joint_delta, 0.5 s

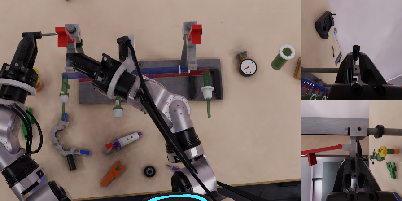R joints -68 19 -18 31 88 43 -25, 383 158 212, 52 85 0, 0 0 -100, 9. L joints -48 28 39 26 -109 47 28, 435 240 197, 96 -28 1, -1 0 100, 12. Camera 82 29 927, 28 -2 -96, -6 -100 0

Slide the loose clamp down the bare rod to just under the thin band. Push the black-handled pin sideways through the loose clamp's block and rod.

R500500500500500500500491 L497489497485498502512488
